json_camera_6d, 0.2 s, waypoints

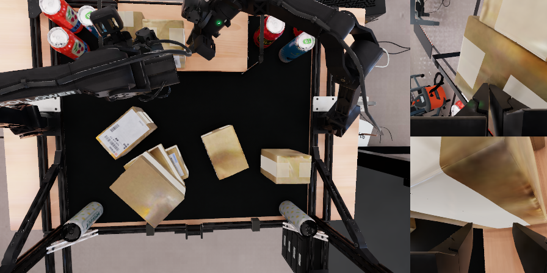R -46 -255 616, -66 33 67, 0 -90 44, 34. L -197 -244 529, -23 -78 58, 21 55 81, 0. Camera 751, 7 8 -99
{"right": {"position": [-0.046, -0.255, 0.616], "rotation": [-0.751, -0.286, -0.596, -0.004, -0.900, 0.437], "gripper": 0.034}, "left": {"position": [-0.197, -0.244, 0.529], "rotation": [0.951, -0.308, -0.034, 0.206, 0.546, 0.812], "gripper": 0.000}}

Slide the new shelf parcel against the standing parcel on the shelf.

{"right": {"position": [-0.032, -0.251, 0.619], "rotation": [-0.750, -0.291, -0.594, -0.007, -0.895, 0.447], "gripper": 0.035}, "left": {"position": [-0.195, -0.239, 0.515], "rotation": [0.948, -0.319, -0.022, 0.208, 0.561, 0.801], "gripper": 0.000}}
